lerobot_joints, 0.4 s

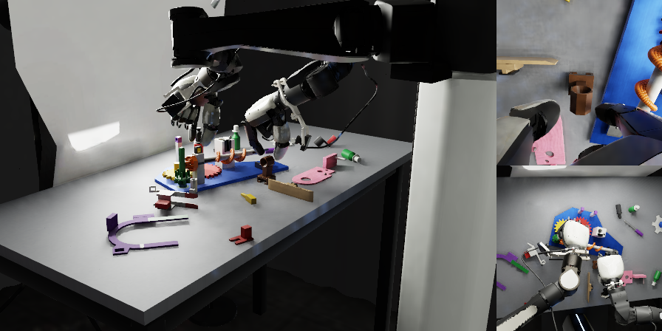R joints -23 -87 44 97 78 -152, 360 -19 77, 0 0 -100, 100 2 0, 35, tips -12 -103 80, -12 -41 86, -23 -74 14, -41 -74 7, -58 -73 -5. L joints 16 -69 56 68 44 -2, 466 123 122, -7 -8 -99, 98 -20 -5, 39, tips 12 -104 79, 13 -40 79, 18 -72 14, 35 -73 4, 53 -71 -3. Camera -527 1046 492, 64 -71 -31, -74 -67 0
{"right_j1.pos": -22.6, "right_j2.pos": -87.0, "right_j3.pos": 43.9, "right_j4.pos": 96.9, "right_j5.pos": 77.7, "right_j6.pos": -152.1, "right_grip.pos": 36, "right_thumb_x.pos": -11.7, "right_thumb_y.pos": -102.7, "right_thumb_z.pos": 80.4, "right_index_x.pos": -11.6, "right_index_y.pos": -41.3, "right_index_z.pos": 86.1, "right_middle_x.pos": -23.1, "right_middle_y.pos": -74.3, "right_middle_z.pos": 14.5, "right_ring_x.pos": -40.8, "right_ring_y.pos": -74.2, "right_ring_z.pos": 7.4, "right_little_x.pos": -58.0, "right_little_y.pos": -72.7, "right_little_z.pos": -4.9, "left_j1.pos": 16.2, "left_j2.pos": -68.5, "left_j3.pos": 55.8, "left_j4.pos": 67.7, "left_j5.pos": 43.6, "left_j6.pos": -1.8, "left_grip.pos": 42, "left_thumb_x.pos": 11.5, "left_thumb_y.pos": -104.4, "left_thumb_z.pos": 79.2, "left_index_x.pos": 12.5, "left_index_y.pos": -40.0, "left_index_z.pos": 79.1, "left_middle_x.pos": 18.3, "left_middle_y.pos": -72.4, "left_middle_z.pos": 14.1, "left_ring_x.pos": 35.2, "left_ring_y.pos": -72.8, "left_ring_z.pos": 4.2, "left_little_x.pos": 52.6, "left_little_y.pos": -71.4, "left_little_z.pos": -3.1}

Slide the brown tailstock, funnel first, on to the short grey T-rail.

{"right_j1.pos": -24.4, "right_j2.pos": -87.6, "right_j3.pos": 44.8, "right_j4.pos": 95.2, "right_j5.pos": 76.7, "right_j6.pos": -151.0, "right_grip.pos": 43, "right_thumb_x.pos": -11.8, "right_thumb_y.pos": -102.1, "right_thumb_z.pos": 80.3, "right_index_x.pos": -11.7, "right_index_y.pos": -41.9, "right_index_z.pos": 86.0, "right_middle_x.pos": -23.1, "right_middle_y.pos": -74.3, "right_middle_z.pos": 14.5, "right_ring_x.pos": -40.8, "right_ring_y.pos": -74.2, "right_ring_z.pos": 7.4, "right_little_x.pos": -58.0, "right_little_y.pos": -72.7, "right_little_z.pos": -4.9, "left_j1.pos": 16.2, "left_j2.pos": -68.5, "left_j3.pos": 55.8, "left_j4.pos": 67.7, "left_j5.pos": 43.6, "left_j6.pos": -1.8, "left_grip.pos": 41, "left_thumb_x.pos": 11.7, "left_thumb_y.pos": -103.6, "left_thumb_z.pos": 79.1, "left_index_x.pos": 12.6, "left_index_y.pos": -40.8, "left_index_z.pos": 78.9, "left_middle_x.pos": 18.3, "left_middle_y.pos": -72.4, "left_middle_z.pos": 14.1, "left_ring_x.pos": 35.2, "left_ring_y.pos": -72.8, "left_ring_z.pos": 4.2, "left_little_x.pos": 52.6, "left_little_y.pos": -71.4, "left_little_z.pos": -3.1}
